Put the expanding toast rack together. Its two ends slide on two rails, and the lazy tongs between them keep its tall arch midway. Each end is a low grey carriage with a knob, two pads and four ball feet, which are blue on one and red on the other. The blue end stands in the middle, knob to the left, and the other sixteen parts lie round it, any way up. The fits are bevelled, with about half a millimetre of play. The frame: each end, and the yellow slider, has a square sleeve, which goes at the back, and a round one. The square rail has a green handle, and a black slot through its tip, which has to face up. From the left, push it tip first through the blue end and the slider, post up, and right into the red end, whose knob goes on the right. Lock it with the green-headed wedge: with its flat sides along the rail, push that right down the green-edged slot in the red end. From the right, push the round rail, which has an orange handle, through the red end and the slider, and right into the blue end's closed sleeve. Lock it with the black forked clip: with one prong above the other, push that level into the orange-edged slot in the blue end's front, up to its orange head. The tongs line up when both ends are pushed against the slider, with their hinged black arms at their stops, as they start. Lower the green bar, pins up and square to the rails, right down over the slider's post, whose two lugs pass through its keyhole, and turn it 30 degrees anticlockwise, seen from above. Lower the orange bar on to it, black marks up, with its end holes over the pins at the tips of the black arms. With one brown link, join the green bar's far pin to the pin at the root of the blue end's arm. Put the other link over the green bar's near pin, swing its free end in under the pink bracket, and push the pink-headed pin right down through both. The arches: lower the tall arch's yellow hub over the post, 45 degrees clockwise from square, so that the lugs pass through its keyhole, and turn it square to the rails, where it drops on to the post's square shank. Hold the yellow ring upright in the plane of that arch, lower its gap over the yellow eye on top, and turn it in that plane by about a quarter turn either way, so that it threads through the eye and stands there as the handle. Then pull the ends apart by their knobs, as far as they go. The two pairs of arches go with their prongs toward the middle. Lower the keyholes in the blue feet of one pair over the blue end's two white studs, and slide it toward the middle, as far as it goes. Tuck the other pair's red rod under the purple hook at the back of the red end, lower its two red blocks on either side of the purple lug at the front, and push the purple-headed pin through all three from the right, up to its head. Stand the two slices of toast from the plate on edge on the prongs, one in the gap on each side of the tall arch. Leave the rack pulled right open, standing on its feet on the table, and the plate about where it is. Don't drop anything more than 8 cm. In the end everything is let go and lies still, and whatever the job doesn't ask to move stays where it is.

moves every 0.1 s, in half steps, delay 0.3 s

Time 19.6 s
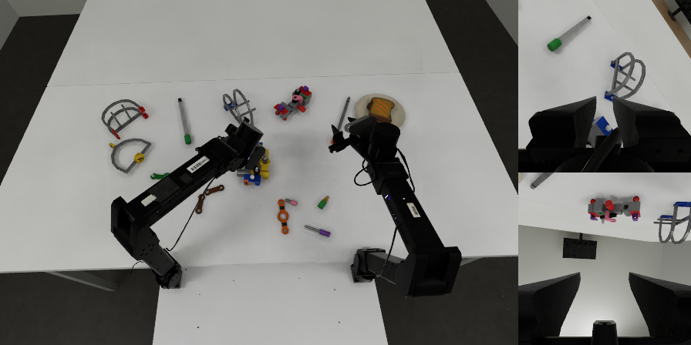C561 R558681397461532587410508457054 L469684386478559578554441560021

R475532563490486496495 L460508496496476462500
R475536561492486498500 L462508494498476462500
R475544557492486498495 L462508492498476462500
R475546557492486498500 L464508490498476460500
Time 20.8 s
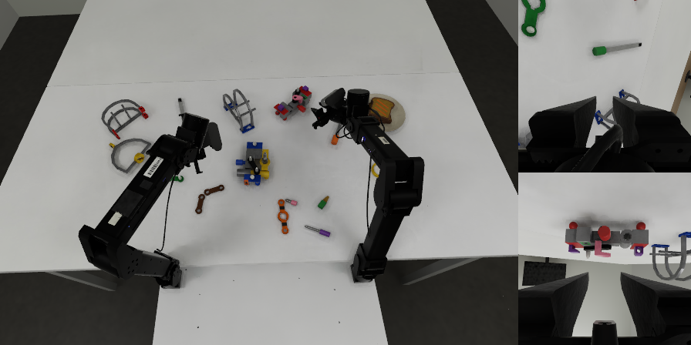C561 R545705431444547568424503436034 L443685381487574566471433569021

R485548519494492500500 L479504483500474464500
R492524506 L479504481500474462500
R494504502 L481502481500474462500
R496506502 L483500481500474462500
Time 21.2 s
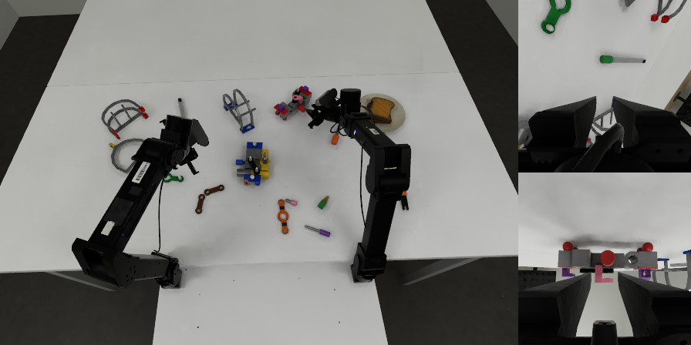C561 R543715437441550563427500431030 L437686377490576564446442561021

R498506502 L485502479500474464500
R498506502 L485502479500474464500
R498506500 L485500479500474462500
L487500479500474462500
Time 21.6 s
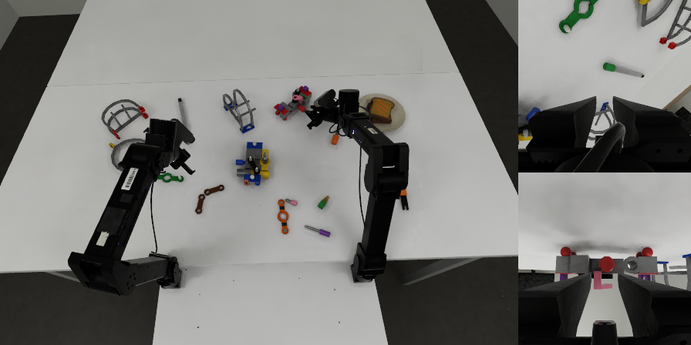C561 R542715437440550563428500431030 L432686373495578563425456549021

L489500479500474464500
L491500480502474464500
L491498478502474464500
L491496478502474464500
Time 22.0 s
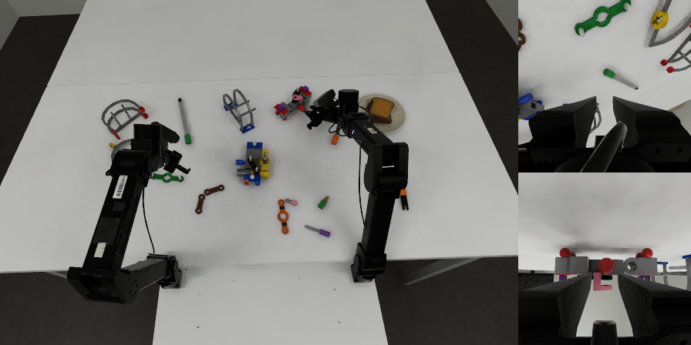C561 R542715437440550563428500431030 L428686369500579562411471536021

L493498480500474464500
L495498480500476464500
L501498488501484476500
L502498490503488478500
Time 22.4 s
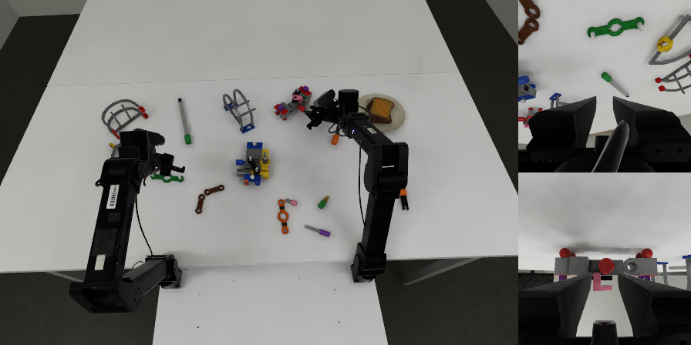C561 R542715437440550563428500431030 L425685364504578563402491519021

L500498490503486478500
L498494490503486478500
L500494494501490484500
L502496494501490482500
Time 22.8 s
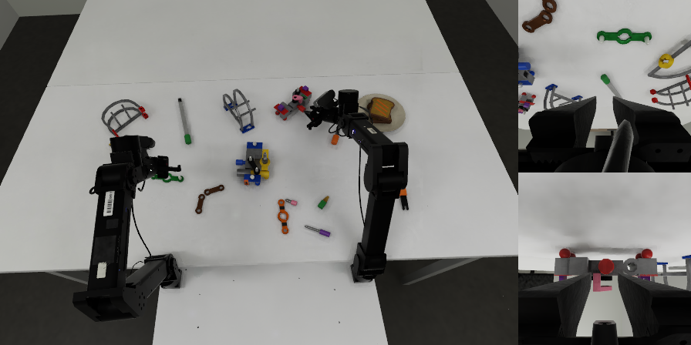C561 R542716437440550563428500431030 L424685361508577563400505507021

L500496490501488480500
L500496490503488482500
L504498496503494488500
L504498502502498494500
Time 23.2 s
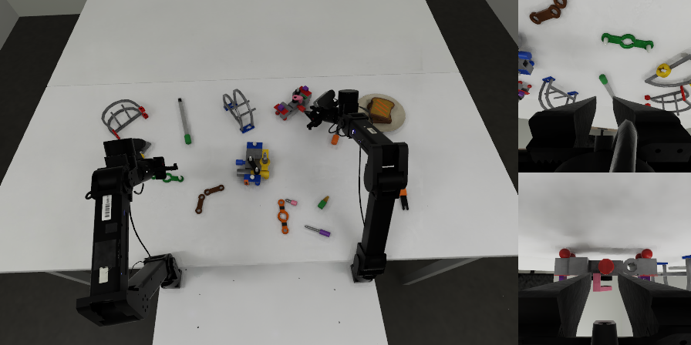C561 R542716437440550563428500431030 L423685359510576564401515498021

L504496504
L504496502
L504496502
L502496502
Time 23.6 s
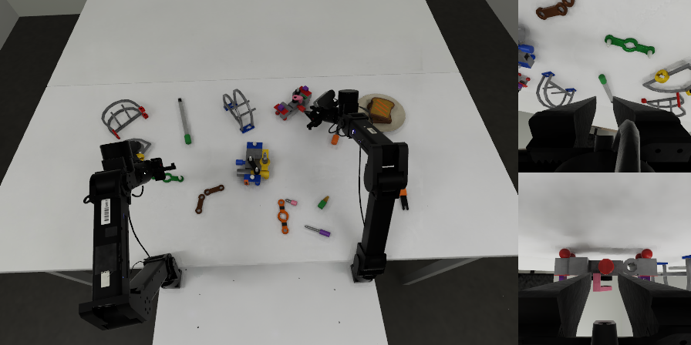C561 R542716437440550563428500431030 L423685358511576564402519494021

L502498504
L502498504
hold
hold
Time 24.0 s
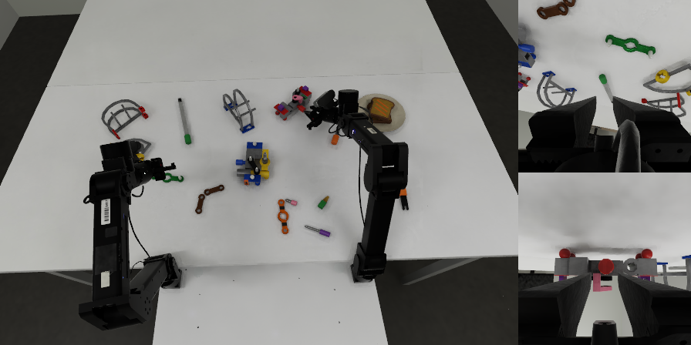C561 R542716437440550563428500431030 L424685359512575565402520495021

hold
R492508510
R481514517
R479516517
R483510517
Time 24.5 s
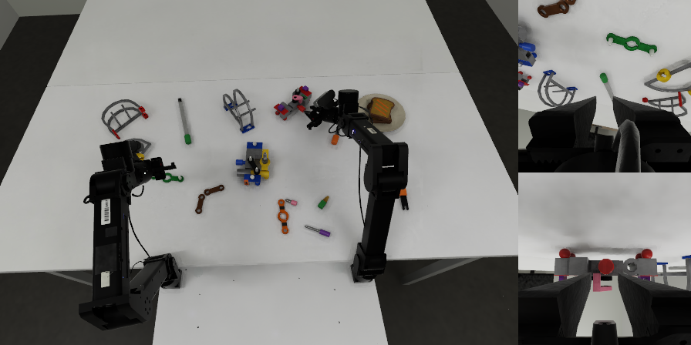C561 R541717438440550562428500430030 L424685359512575565402520495021

R489506519
R491506518
R498504510
R502500506
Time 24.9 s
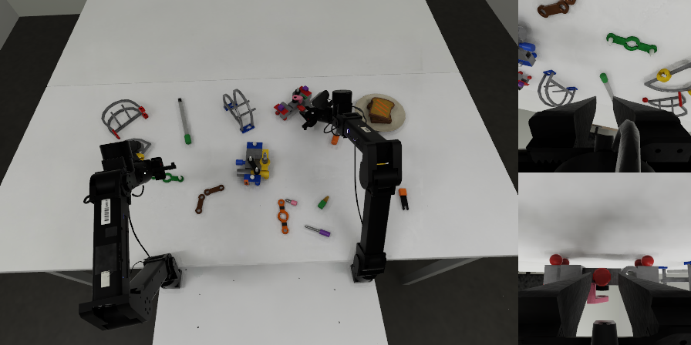C561 R537719440439550562429501430030 L424685359512575565402520495021

R504496506500502500470
R504498504500502500470
R504498502498502500481
R504500502498502500481
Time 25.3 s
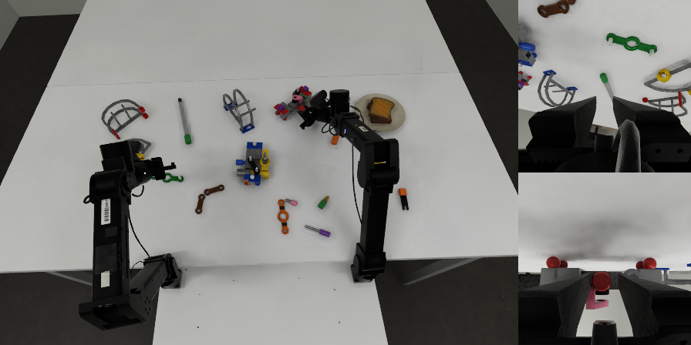C561 R537720441439550562429501430020 L424685359512575565402520495021

R504500502500502500481
R502480502
R502460502
R502444502
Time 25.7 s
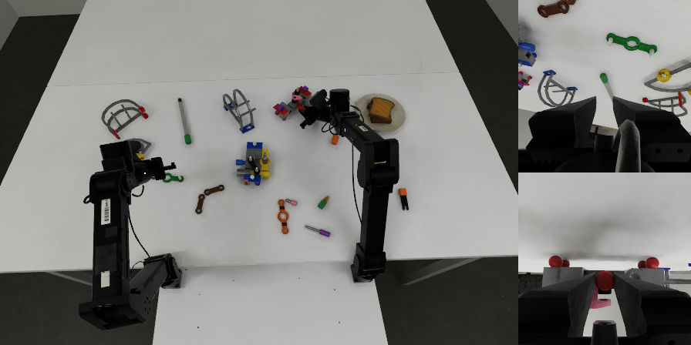C561 R537720441440550562429501430020 L424685359512575565402520495021

R500428502
R498438504506498502490
R498460502506498502490
R498478500
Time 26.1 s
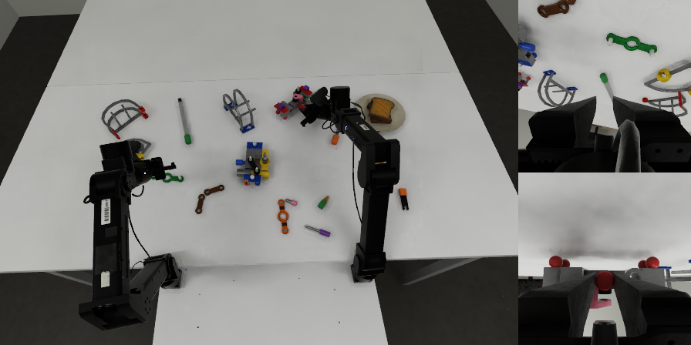C561 R537715441441553561428499431020 L424685359512575565402520495021

R496480500506498502490
R496478502508498502490
R498476504508498502490
R498476504508498502490
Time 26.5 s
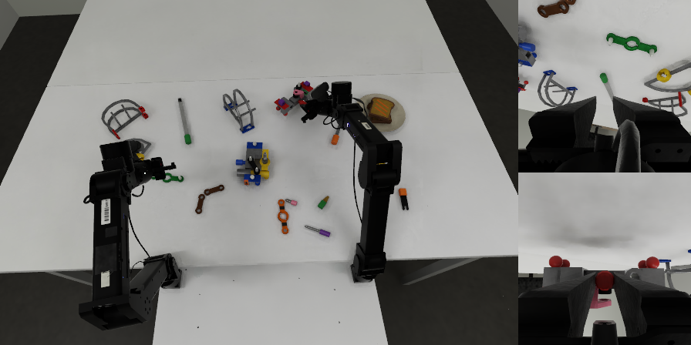C561 R537713441441553561428499431020 L424685359512575565402520495021

R498482502
R498490502
R498496500
hold
